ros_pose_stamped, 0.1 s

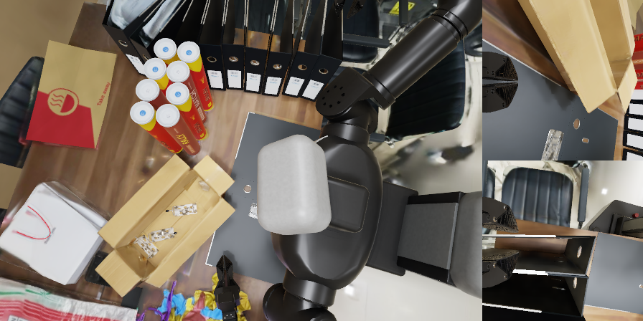R 39 -634 371, -3 21 -98, 97 24 2, 27. L 188 243 82, 36 -71 -60, -90 -42 -4, 0. Camera 176 58 1112, 5 -18 -98, -96 -29 0
right_pose: {position: {x: 0.0394, y: -0.6340, z: 0.3706}, orientation: {x: -0.613, y: -0.783, z: -0.074, w: 0.078}}
right_gripper: {position: 0.0273}
left_pose: {position: {x: 0.1880, y: 0.2434, z: 0.0819}, orientation: {x: 0.750, y: -0.487, z: 0.387, w: 0.224}}
left_gripper: {position: 0.0000}

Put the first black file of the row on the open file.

right_pose: {position: {x: 0.0294, y: -0.6495, z: 0.3690}, orientation: {x: -0.612, y: -0.786, z: -0.055, w: 0.074}}
right_gripper: {position: 0.0267}
left_pose: {position: {x: 0.1880, y: 0.2435, z: 0.0816}, orientation: {x: 0.750, y: -0.487, z: 0.387, w: 0.224}}
